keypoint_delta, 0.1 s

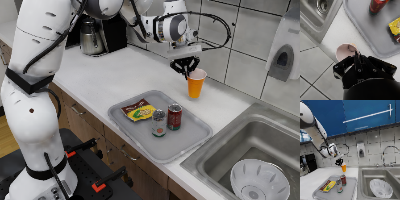R 168 583 997, 24 97 0, -97 24 4, 8. Camera 724, 0 58 81, 100 0 0

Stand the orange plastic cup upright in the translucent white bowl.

R495493495486504498502499496
